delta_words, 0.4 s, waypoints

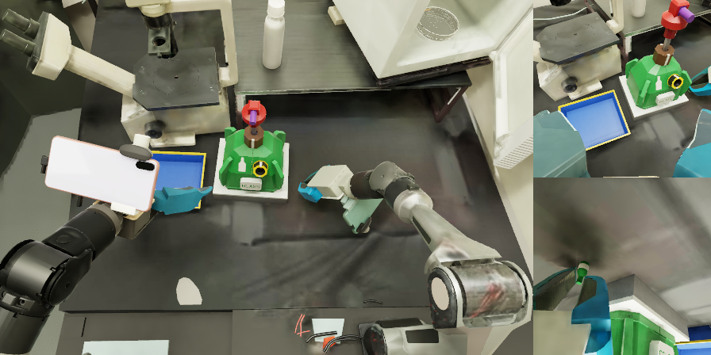R 142 819 398, -39 86 31, -61 1 -79, 11. L -148 586 308, 28 57 77, 94 2 -35, 25. Camera 846, 4 89 46, 100 -5 0

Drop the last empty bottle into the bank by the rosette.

R left 1 up 2 away 1 tipaway 0 close 11 L right 0 tipaway 0 close 1
